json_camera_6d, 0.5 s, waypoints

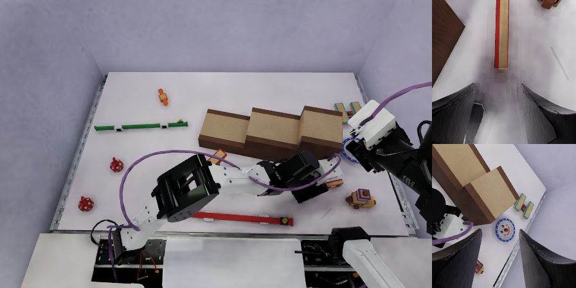R 323 -15 571, -26 -52 81, 67 -70 -24, 45. L 303 140 840, 78 15 61, 23 84 -50, 55. Camera 836, -2 -51 -86
{"right": {"position": [0.323, -0.015, 0.571], "rotation": [-0.697, -0.484, -0.529, 0.670, -0.703, -0.240], "gripper": 0.045}, "left": {"position": [0.303, 0.140, 0.840], "rotation": [0.581, -0.527, -0.621, 0.227, 0.837, -0.498], "gripper": 0.055}}

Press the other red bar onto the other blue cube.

{"right": {"position": [0.323, -0.017, 0.567], "rotation": [-0.697, -0.477, -0.535, 0.671, -0.698, -0.252], "gripper": 0.046}, "left": {"position": [0.332, 0.149, 0.859], "rotation": [0.582, -0.521, -0.624, 0.221, 0.840, -0.496], "gripper": 0.055}}
